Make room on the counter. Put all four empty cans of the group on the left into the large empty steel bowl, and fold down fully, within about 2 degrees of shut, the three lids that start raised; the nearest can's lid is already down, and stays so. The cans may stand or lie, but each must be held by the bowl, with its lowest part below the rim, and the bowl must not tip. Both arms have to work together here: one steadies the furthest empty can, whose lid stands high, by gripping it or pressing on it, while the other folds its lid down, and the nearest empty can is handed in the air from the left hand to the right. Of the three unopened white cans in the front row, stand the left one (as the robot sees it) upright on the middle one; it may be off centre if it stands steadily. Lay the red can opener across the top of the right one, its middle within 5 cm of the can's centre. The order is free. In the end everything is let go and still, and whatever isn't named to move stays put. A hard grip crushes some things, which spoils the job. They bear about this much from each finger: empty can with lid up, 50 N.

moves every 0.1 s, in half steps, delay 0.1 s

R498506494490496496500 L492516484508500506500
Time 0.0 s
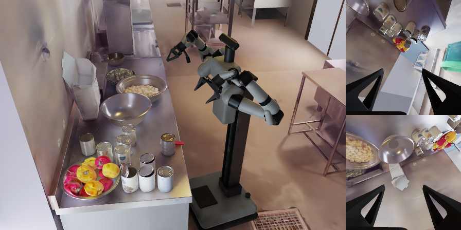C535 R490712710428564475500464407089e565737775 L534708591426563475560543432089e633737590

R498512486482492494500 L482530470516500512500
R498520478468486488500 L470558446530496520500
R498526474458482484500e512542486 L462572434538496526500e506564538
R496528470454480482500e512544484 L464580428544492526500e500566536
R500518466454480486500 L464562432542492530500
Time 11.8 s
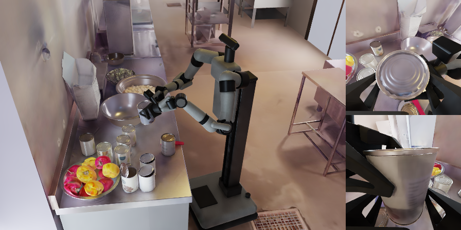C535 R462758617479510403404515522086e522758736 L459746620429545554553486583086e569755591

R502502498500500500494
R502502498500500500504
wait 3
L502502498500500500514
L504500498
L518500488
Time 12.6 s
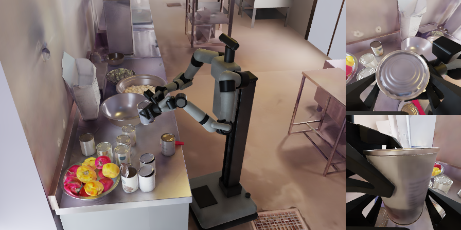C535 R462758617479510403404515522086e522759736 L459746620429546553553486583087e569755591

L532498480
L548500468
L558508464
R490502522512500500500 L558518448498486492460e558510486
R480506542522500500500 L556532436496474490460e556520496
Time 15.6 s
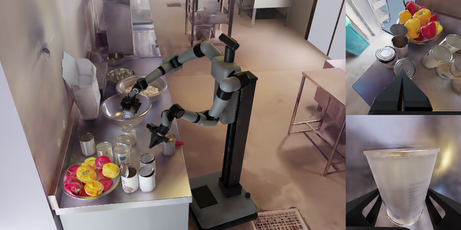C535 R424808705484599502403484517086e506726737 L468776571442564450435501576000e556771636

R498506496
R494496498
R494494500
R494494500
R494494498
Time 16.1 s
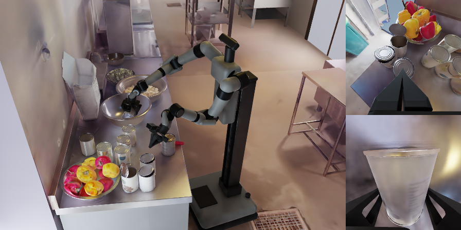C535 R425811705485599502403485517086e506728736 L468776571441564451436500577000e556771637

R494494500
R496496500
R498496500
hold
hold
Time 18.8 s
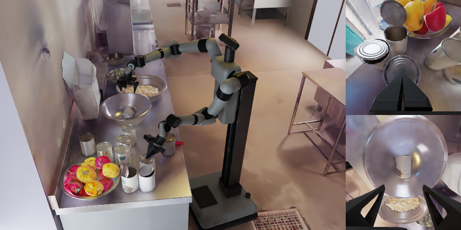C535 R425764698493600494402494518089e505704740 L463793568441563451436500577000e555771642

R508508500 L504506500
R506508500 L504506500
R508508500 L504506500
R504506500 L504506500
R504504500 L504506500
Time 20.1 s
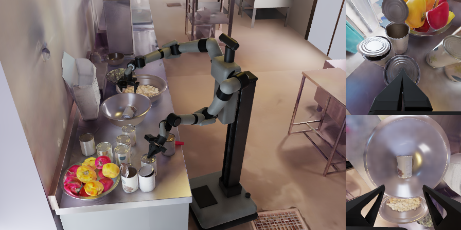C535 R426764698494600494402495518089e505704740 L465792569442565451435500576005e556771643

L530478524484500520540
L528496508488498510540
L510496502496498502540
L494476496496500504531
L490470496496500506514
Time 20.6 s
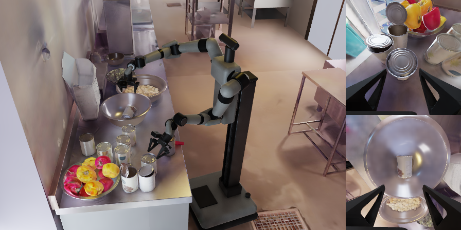C535 R426764698494600494402495518089e505704740 L471792574438558448436500577080e564776648

L490474496496500504500
L490474496
L492476498
L498486498
L500494498
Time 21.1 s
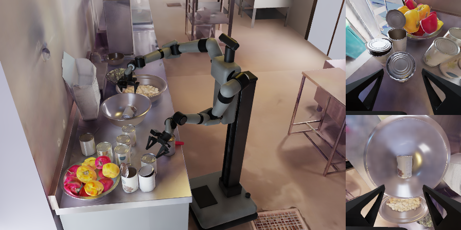C535 R426764698494600494402495518089e505704740 L470789573436556447436500577089e564776647

hold
hold
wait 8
Le512508474
Le526514448
L500504498e530514434
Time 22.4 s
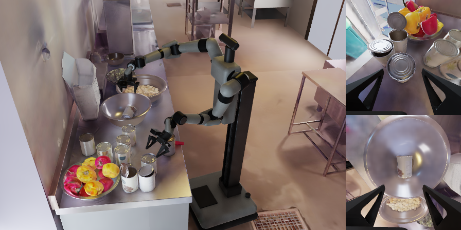C535 R426764698494600494402495518089e505704740 L469787573436555446435499576089e564776646

L504506496
L506506494
L506506494
L504504498
hold
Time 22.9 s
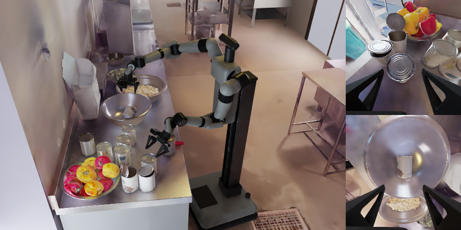C535 R426764698494600494402495518089e505704740 L469788573436555447436500577089e567778640

hold
hold
hold
hold
hold
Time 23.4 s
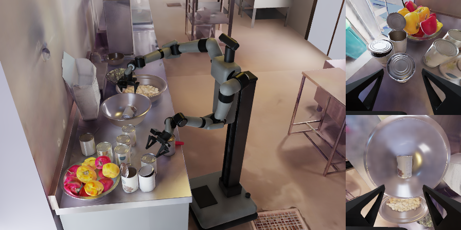C535 R426764698494600494402495518089e505704740 L469788573436556447436500577089e568778638

hold
L512504506496506506500
L524506512494514512500
L530510518492516512500
L528518524494516510500e560518522
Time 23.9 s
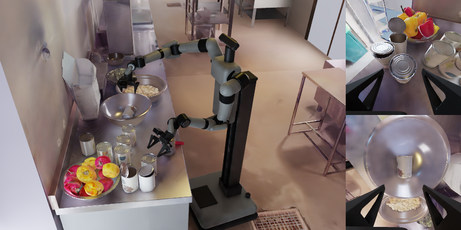C535 R426764698494600494402495518089e505704740 L472787573431550447439500579089e573780637

L514508518496512508500e532510524
L508504508
L498496506
L496492504
L494492506
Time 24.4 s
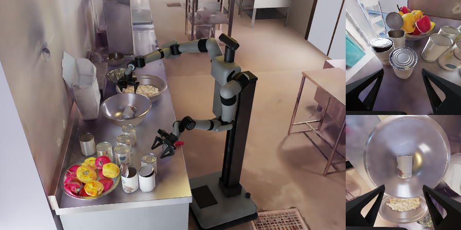C535 R426764698494600494402495518089e505704740 L476790575427548450444500583089e581782640

L496494504
L498496502
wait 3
Re500500500 Le502500494
L498520498
L496544494
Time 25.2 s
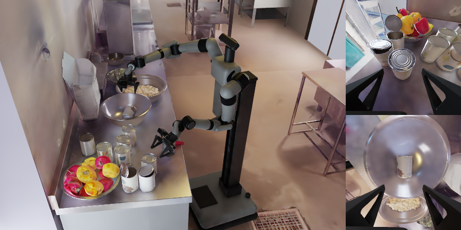C535 R426764698494600494402495518089e505704740 L475789576426546451444500583089e581782640

L494562490
L492560484
L484542486
L480526484
L472504482
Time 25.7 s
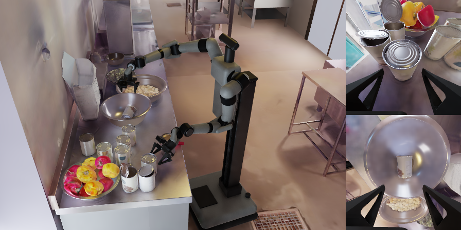C535 R426764698494600494402495518089e505704740 L473801573427547450444501583089e580782639

L472500480e462490504
L472502482e460488508
L474502480
L476500482
L482500482
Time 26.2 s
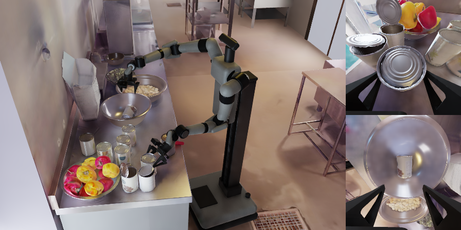C535 R426764698494600494402495518089e505704740 L466801569426546451445500583089e572780639

L488502488
L492504492
L496502494502498500491e488496508
L500502494502498498491e490496508
L500502496500498498494
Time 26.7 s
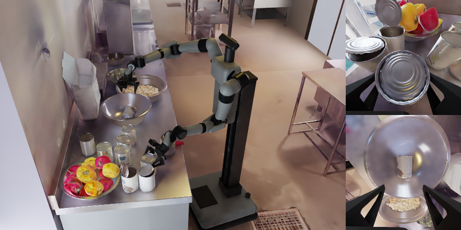C535 R426764698494600494402495518089e505704740 L463801568426546451444500583086e569779638

L502502496500500500494
L502502496500500500494
L502504496500500500504
L502502498
hold
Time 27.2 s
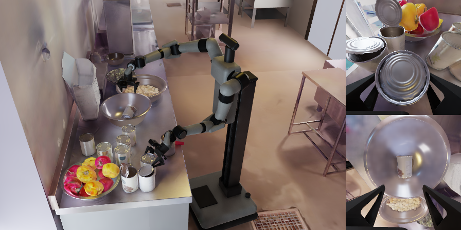C535 R426764698494600494402495518089e505705740 L463801567426546451444500583086e569778639

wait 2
R510496486490500500500 L506480504
R520492470480500502500 L512458508
R530486452466504504500 L514422530502510500500
R540484444456506504500 L514406552502522498500
R548488438452506504500 L514396560502530498500
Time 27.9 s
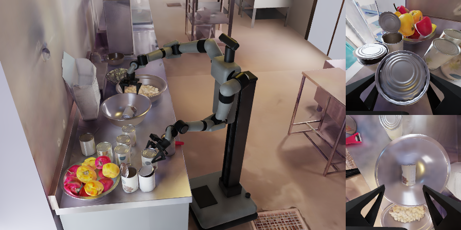C535 R431761688493597476402498519089e507708745 L465790571424547455448498585086e570779637

R552494438452506504500 L514402564502534496500
R552500436452506502500 L506400572502540498500
R554504436454506502500 L496392580504546500500
R554508434452506502500 L490410580504550498500
R556508430450504502500e540626500 L486424578504552498500
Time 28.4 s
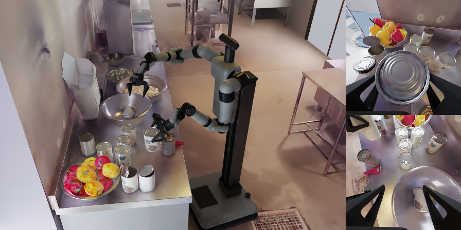C535 R444756670487576437403502523089e514725755 L468767588416552485479495598086e573777625

R554512426450504502500e548634486 L482444576504552496500
R558512420448502500500 L480452570502550496500
R556510422446504502500 L478458566504550496500
R550506426446506504500 L480462568504550496500
R550506430450506502500 L480462566504550496500
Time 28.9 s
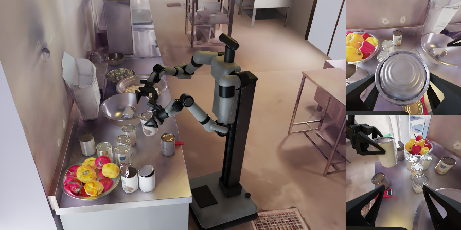C535 R457757651483541410403510523089e526753751 L462755608420554526524489596086e568768606

R546506434454506502500 L480462566504548496500e478432436
R532504452464506502500 L486472548502534498500e484444450
R520502468474504502500 L492480530500524500500
R504498488488504502500e510506498 L496492512498510498500
R496498498e498496506 L500500508
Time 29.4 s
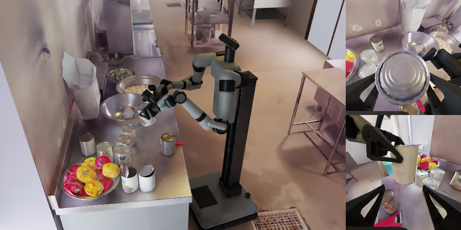C535 R468758637481511402403516520089e539769744 L458748619433554551552486584086e564756595

R492502504 L502500506
R494498502 L502502506
R494498502 L502502506
R494498502 L502502506
R496498502 L502500504
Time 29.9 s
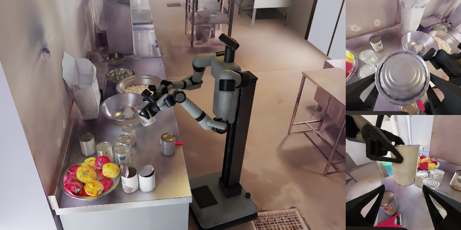C535 R467758637480510403404516521089e539768745 L458748620434554551553486584086e564755594

hold
hold
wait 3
R494500478
R488498456
R486496448
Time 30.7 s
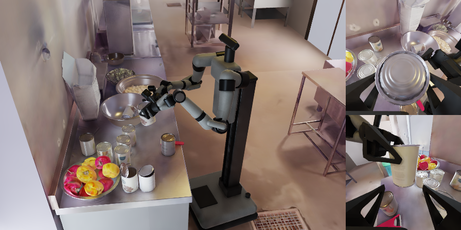C535 R467759634480511403404516521089e538768743 L459748620434555552553486583086e564755594

R482492454
R486498460
R490500464
R492502466
R492502466
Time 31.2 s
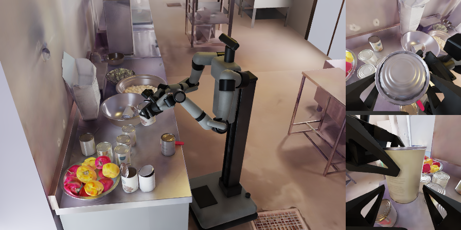C535 R464759624480510403404516521089e532768735 L459748620434555552553486583086e564755594

R492500470
R492498472
R494498480
R498498488
R498500494500500502490
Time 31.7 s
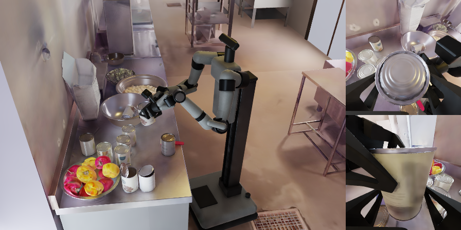C535 R462759618480510403404516521089e530768730 L459748620434555552553486583086e564755594

R498502496500500502490
R498502498500502500494
R498502500502502500494
R498502500502502500494
R498502500500502502504
hold
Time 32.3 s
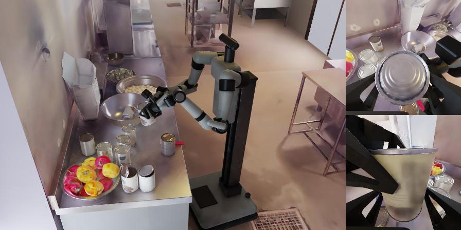C535 R463759617480510403404516521086e530768730 L459748620434555551553486584086e564755594

hold
hold
L500502500502500500514
L502502500
L518500490
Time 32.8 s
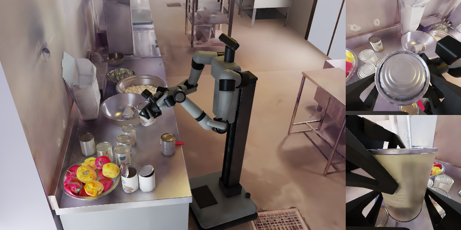C535 R462759617479510403404515522086e530768730 L459748620434555551553486584087e564755593

L532496478
L548498468
L554506462
R486502518510500500500 L556516436498492498460e566502468
R472504538522500502500 L556526414496484496460e574502470
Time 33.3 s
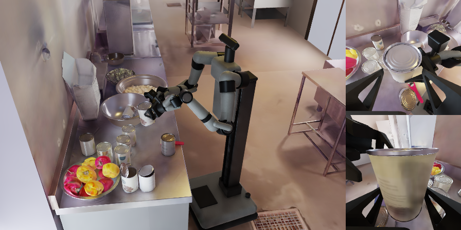C535 R462760618479511403404515522086e529767730 L468745614433553552553486583082e571756590

R448504572536502506500 L531548392492472494460
R438496588544500508500 L505560390492466494460
R429498598550500510500 L493564388492462494462
R427500600552500508500 L493560378490460496479
R423506604554502508500 L493556384492462498500
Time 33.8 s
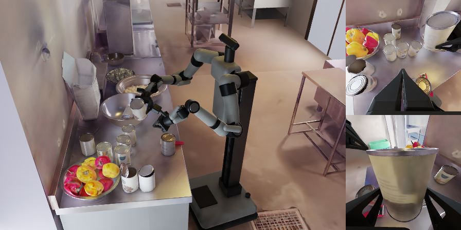C535 R448763637476542413404502527086e520754740 L472756588425559531531490595000e581758588

R421502608554504510500 L493558382492460496500
R425502606552502510500 L493560384492460496500e496508508
R425502606552502508500 L495556384492460496500e490504508
R421502608554504508500 L497552390494464496500
R421494606552504508500e476426492 L495546396492466498500
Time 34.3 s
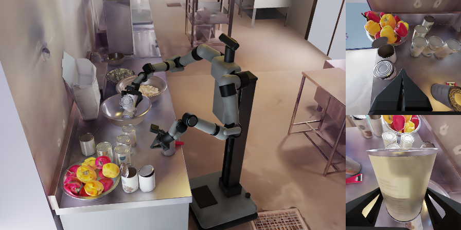C535 R429766664469575442405482526086e510731746 L471771560423564501498495600000e581760590

R423490606550504508500e480436484 L494528418492472500500
R425496604550506508500 L494516442494480500500
R427500596550502508500 L496504468496490500500
R428498590550502508500 L500500482
R436524580540502506500 L500498492
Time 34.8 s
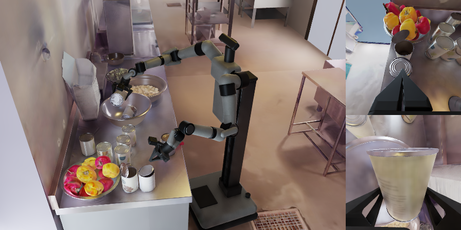C535 R409769693462591484408464517086e505718741 L470778546425565487482499598000e577761592

R446556564532500506500 L502500492
R472598536518500500500 L502500490
R490620514506500498500 L502500492
R498608500e500564468 L500500494
R498582502e502552472 L500500496
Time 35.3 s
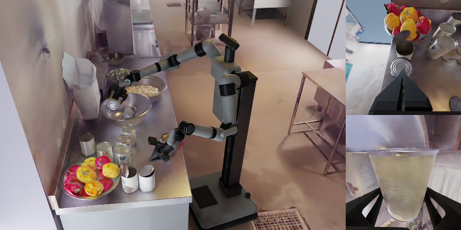C535 R399788706459591503409459510086e502722730 L470778546425564486481500598000e577761592

R498556500
R498538496
R498526496
R498524498
R498516500
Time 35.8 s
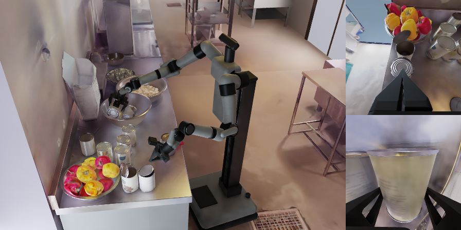C535 R399801706459591502409459510086e502730725 L470778546425564485481500598000e577761592

R500508500
R496496500
R496494502
R496494502
R496494504
R496494504
R496494502
R498496500
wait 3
R500498502502500500514 L490516496
R500500502502500500505 L478534494
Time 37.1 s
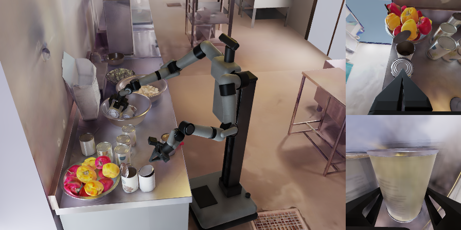C535 R399803705459591502409459510086e502731724 L469778545425564485480500598000e576761592

R500498502 L476548498
R502498500 L474550504
R508488500 L484540502
R512480498 L492532506
R516476500 L496530506
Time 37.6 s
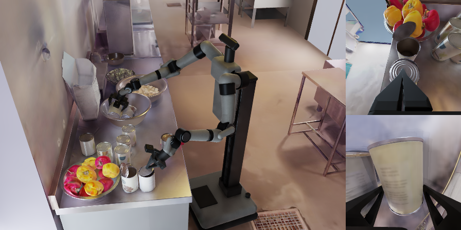C535 R399800705458591503410458509089e503730726 L465788543425564484480500598000e573761594

R520478504 L500538506
R526460502 L500538508
R534444500 L502538510
R524416492494500484500 L504532510
R516402486492500470500 L504524510
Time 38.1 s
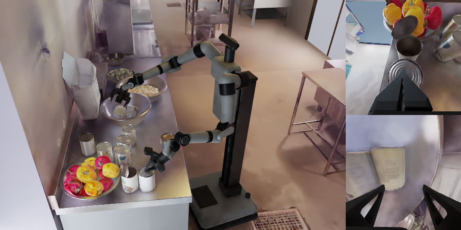C535 R404789704460592502409460509089e504725734 L464792542424563484480501598000e573761595

R504394476490500466500 L502514510
R500398464488498466500e478444442 L502512510
R502430462492496474500e482462444 L502512510
R504456468494496482500 L502512510
R508486480496498488500 L502510508
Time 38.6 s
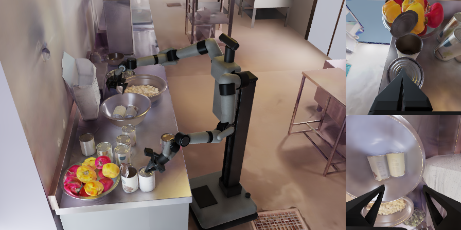C535 R404766701483598496402484512089e500711727 L464793542424563484480501598000e573762595

R508502490498500494500 L502510506
R506506494 L502510504
R506506496 L502508504
R506506496 L502508504
R506506494 L504508502
R504506494 L502508502
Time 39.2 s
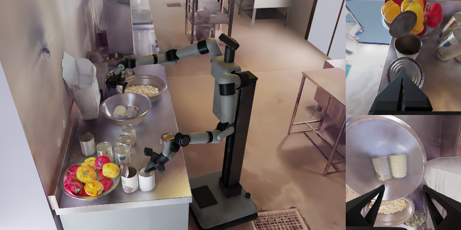C535 R405765699486599494402487511089e500710724 L464793543424563484480501598000e573762595

R502504496 L502508502
L504508502
L502506502
L502506502
L504490502
L506470502
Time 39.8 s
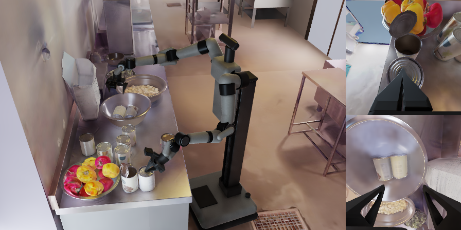C535 R405765699487599494401488511089e500710724 L464793543424563484480501598000e573762595

L512460502500500506540
L514450498498500514540
L530468494494498522540
L538486498494500528540
L544504504496500528540
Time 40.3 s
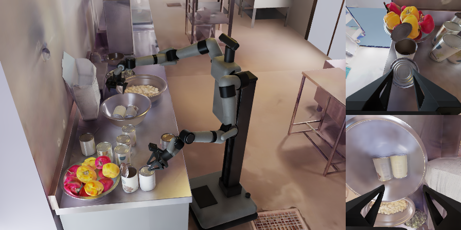C535 R405765699487599494401488511089e500710724 L468787545418555484481500598051e579766598

L544504504496500528531
L530490504494500526514
L520490504496500522500
L508482500498500514500
L500478494500500508500
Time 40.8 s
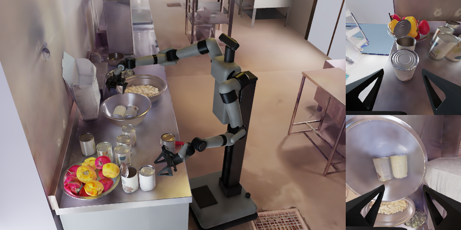C535 R405765699487599494401488511089e500710724 L478792547410540481480500598089e592775606

L494474494
L494474494
L494474494
L492472492
L494480496
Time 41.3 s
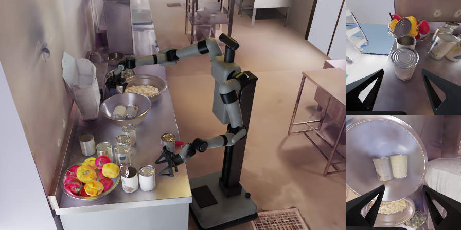C535 R405765699487599494401488511089e500710724 L478792547410539482480499598089e593775607

L496484496
L498490498
L498496498
hold
hold
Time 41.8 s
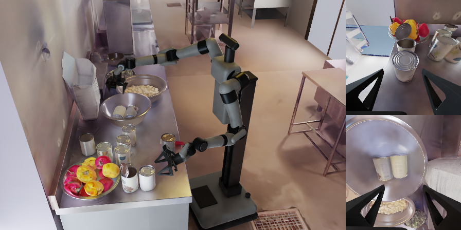C535 R405765699487599494401488511089e500710724 L478790546409537481480500598089e592775607

hold
hold
L494522504
L488540508
L480558510
L478558504
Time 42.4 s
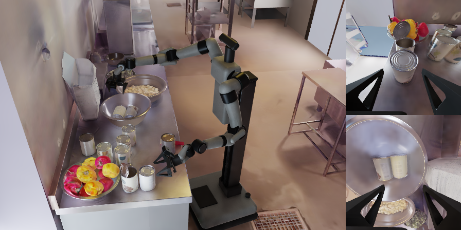C535 R405765699487599494401488511089e500710724 L476794547408536483481499598089e591775607

L474536496
L472520494
L468506492
L468504492
L470504492
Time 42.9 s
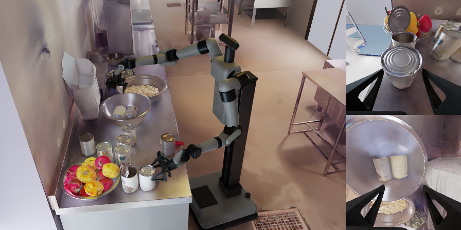C535 R405765699487599494401488511089e500710724 L469801547409537483481498598089e585774607

L470504492
L472504494
L476504494
L484504496
L490504498
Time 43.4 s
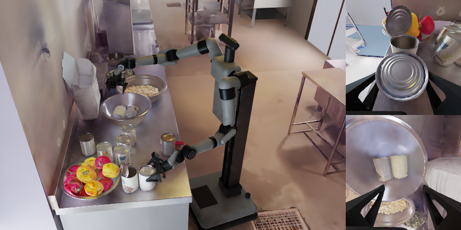C535 R405765699487599494401488511089e500710724 L462801545408536483481498598089e578771605

L496506500498500498491
L498506500498500496491
L500506500498500496494
L500506500498498498494
L502506498498498498494
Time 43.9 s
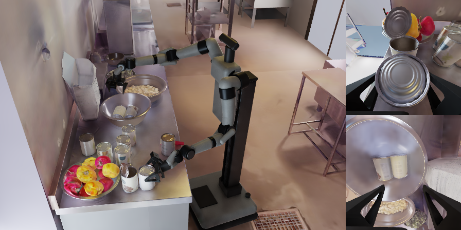C535 R405765699487599494401488511089e500710724 L461801545408536483481498598086e577771605

L502506498498498498504
L502506498
L502506500
L502506500
L502506500
L502504500
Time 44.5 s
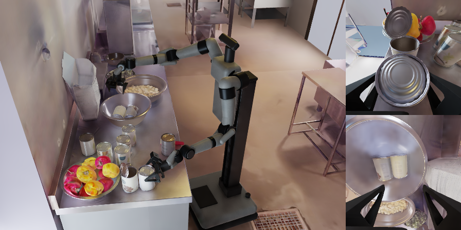C535 R405765699487599494401488511089e500710725 L461801545409537482480500598086e577771605

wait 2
R516496486490500500500 L508478502
R530490470480500500500 L514454504
R552486454468504500500 L518418528500508500500
R566488448458506500500 L524400544502514500500
R576490442454506500500 L520390564502520500500
R574490444454508500500 L518398576504524498500
